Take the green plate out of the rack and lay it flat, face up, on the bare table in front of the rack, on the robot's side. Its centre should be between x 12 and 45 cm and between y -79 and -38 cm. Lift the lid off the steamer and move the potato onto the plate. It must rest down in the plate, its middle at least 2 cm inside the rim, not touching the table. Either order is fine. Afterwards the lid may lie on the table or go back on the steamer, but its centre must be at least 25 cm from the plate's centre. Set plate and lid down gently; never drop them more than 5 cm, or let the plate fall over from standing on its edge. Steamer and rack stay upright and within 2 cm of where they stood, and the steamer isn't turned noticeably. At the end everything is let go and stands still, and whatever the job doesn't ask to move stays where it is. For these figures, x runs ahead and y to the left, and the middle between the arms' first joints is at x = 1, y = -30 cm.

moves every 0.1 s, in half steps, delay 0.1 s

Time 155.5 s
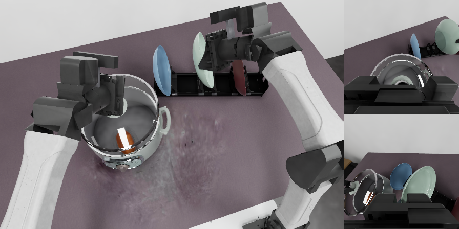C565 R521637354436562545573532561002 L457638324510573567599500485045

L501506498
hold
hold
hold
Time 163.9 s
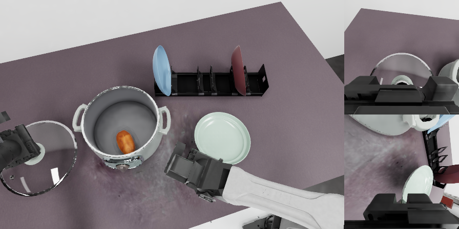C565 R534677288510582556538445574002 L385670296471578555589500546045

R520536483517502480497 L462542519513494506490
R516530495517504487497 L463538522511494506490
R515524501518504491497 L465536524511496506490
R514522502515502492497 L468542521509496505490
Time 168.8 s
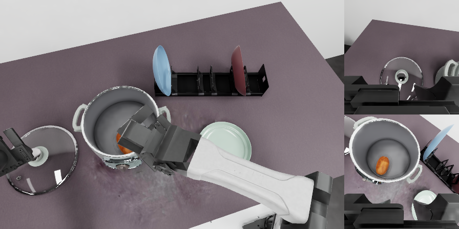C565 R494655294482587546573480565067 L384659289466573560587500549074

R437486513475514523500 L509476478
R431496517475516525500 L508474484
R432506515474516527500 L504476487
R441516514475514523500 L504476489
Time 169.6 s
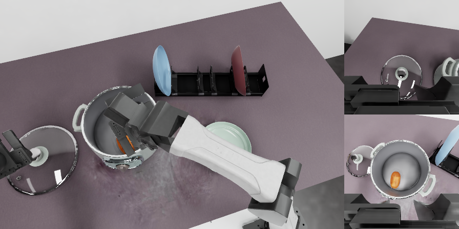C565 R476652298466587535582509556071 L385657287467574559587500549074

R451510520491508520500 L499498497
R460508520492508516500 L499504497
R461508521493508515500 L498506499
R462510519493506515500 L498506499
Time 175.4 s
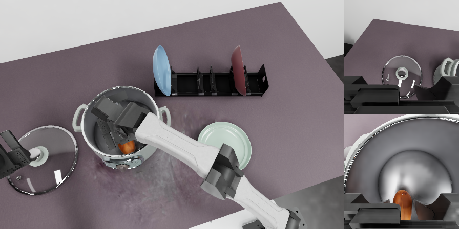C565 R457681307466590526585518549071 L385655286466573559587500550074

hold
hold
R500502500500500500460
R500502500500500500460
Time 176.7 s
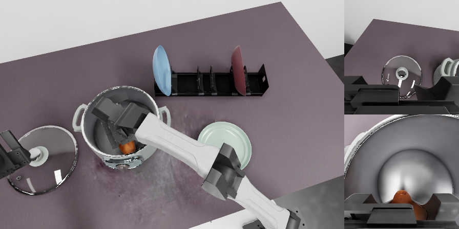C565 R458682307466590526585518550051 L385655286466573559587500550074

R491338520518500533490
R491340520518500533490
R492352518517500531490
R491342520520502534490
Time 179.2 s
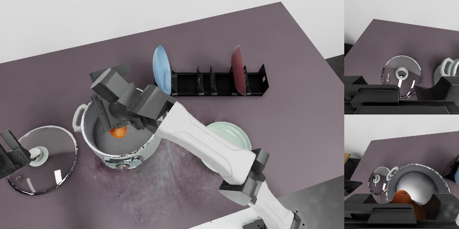C565 R456647312444574538578531554051 L385655286466573559587500550074

R501530498496500494490
R503524499496500494490
R503520499
R503514499
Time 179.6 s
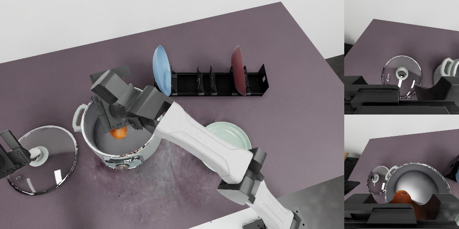C565 R456649312445575538579531553051 L385655286466573559587500550074

R503506499
R503496499
R503492499
R500492500
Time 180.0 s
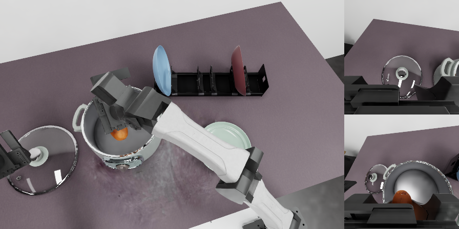C565 R456652311447577536579530553051 L385655286466573559587500550074

R500492500
R515488499500502500490
R528484499
R556478497499506497490
R575452497501510503490
R571418502507510511490
R570402504510510516490
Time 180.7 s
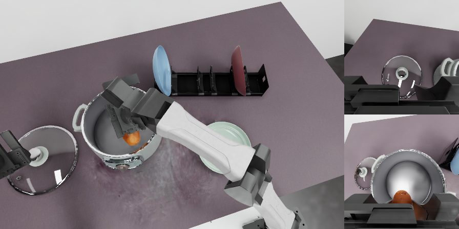C565 R466659310457585532584524549051 L385655286466573559587500550074

R568408505511510516490
R574430499507510511490
R577464496504510506490
R577486496503510505490
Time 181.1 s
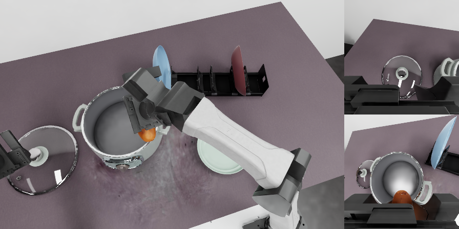C565 R479650310458583535586525544051 L385655286466573559587500550074

R575498495501510503490
R570502500503508505490
R563502502506508508490
R563508500508506509490
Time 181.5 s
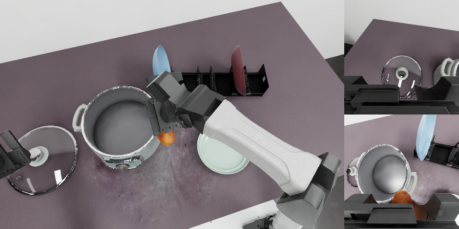C565 R494655309464587534590522537051 L385655286466573559587500550074

R539494502510504509490
R539496504511502510490
R540502507511502510490
R560514503508504507490
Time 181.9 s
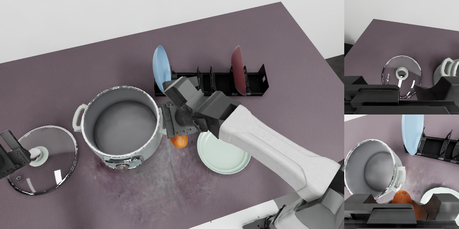C565 R503661308467588534592522533051 L385655286466573559587500550074

R545504504509502505490
R542504506509502505490
R543508504511502506490
R559518500509504505490
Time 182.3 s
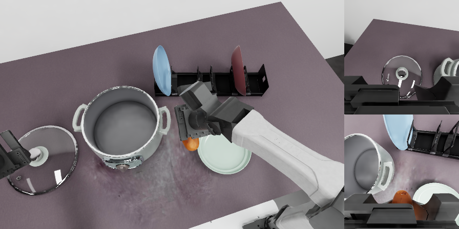C565 R513666307470589534593521529051 L385655286466573559587500550074

R547510503508502503490
R547510505508502503490
R547514505509502505490
R561526499508504503490
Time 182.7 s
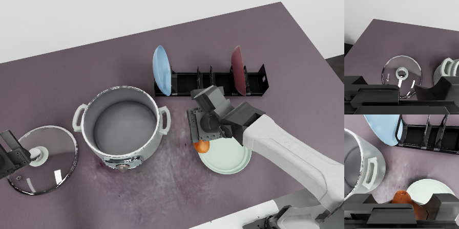C565 R522671307473590533595519525051 L385655286466573559587500550074

R548516501508502503490
R545516504508500503490
R544518506509500503490
R556526504508502503490
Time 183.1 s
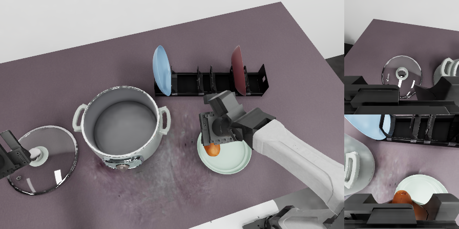C565 R532677306476591532596518520051 L385655286466573559587500550074

R541516503508500501490
R530516504510498501490
R519514506511496504490
R522518505511496504490
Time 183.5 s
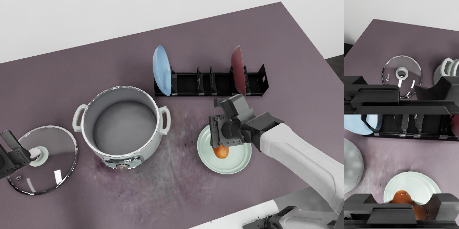C565 R540683305478592532597517517051 L385655286466573559587500550074

R519514506509498503490
R513512506509496503490
R504508508511496504490
R502508507511496506490
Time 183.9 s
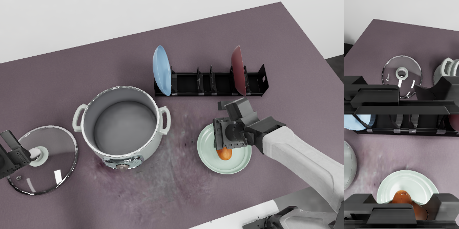C565 R544687305479592532597516517051 L385655286466573559587500550074

R503510505509496503490
R503508505509496503490
R502510507509496503490
R503512505508496503490
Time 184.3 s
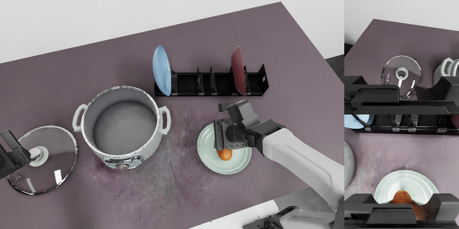C565 R545689305478592533597517517051 L385655286466573559587500550074

R503508505508498503490
R501506504506498502490
R499504504506496502490
R499502502506496502490
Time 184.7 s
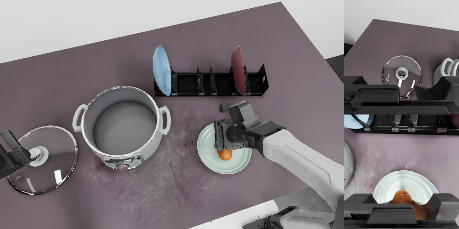C565 R545690306478591534597517518051 L385655286466573559587500550074

hold
hold
hold
hold
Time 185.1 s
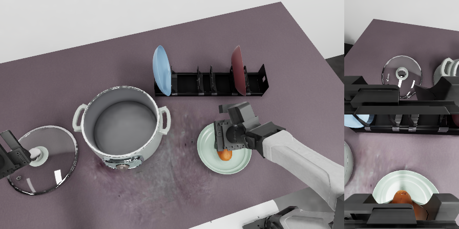C565 R545691305477591534597517519051 L385655286466573559587500550074

R499494504
R499494504
R499494502
hold
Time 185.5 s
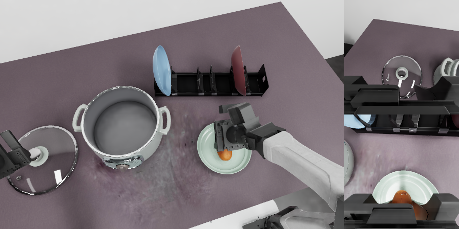C565 R545691306476590535596517520051 L385655286466573559587500550074

hold
hold
hold
R501500498498502499523
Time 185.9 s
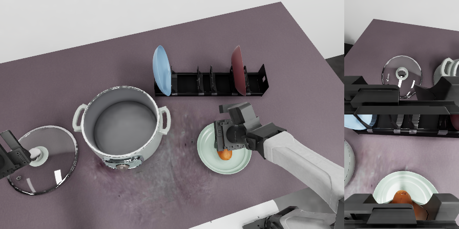C565 R545690306476590536596517520051 L385655286466573559587500550074

R501500498498502499523
R501500498498502499522
hold
R501504498
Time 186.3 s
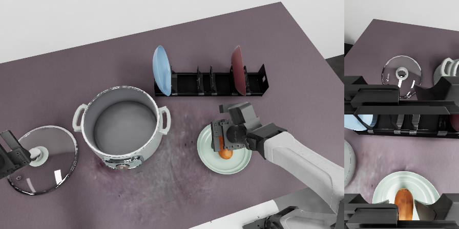C565 R545690306476590536596518520075 L385655286466573559587500550074

R503504499
R503504499
R504492495
R507482492
R512454483
R516426478
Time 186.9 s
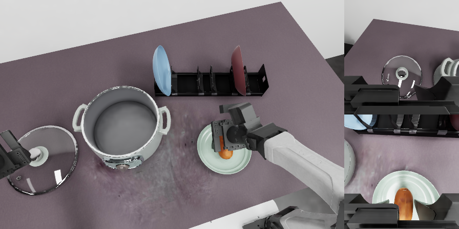C565 R545689305476590536596517520074 L385655286466573559587500550074

R517400474
R520392471
R523400461
R526412452491498497500
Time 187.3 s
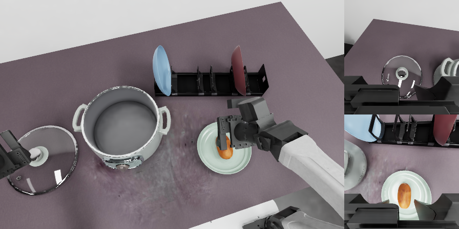C565 R547674304475588540596519519074 L385655286466573559587500550074

R523438455489498496500
R519456460489498494500
R514478469489496494500
R509490478491496495500
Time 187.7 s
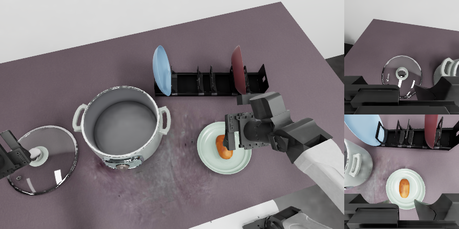C565 R549664300475589539597519518074 L385655286466573559587500550074

R507492485495496496500
R505492491
R504490495
R503490497
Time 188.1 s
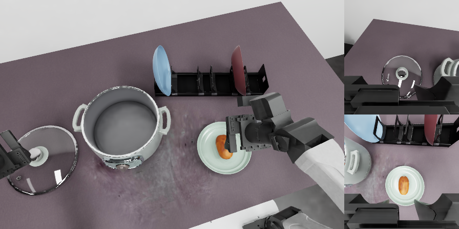C565 R550664298477590536597518518074 L385655286466573559587500550074

R501490498
R500494500
hold
hold
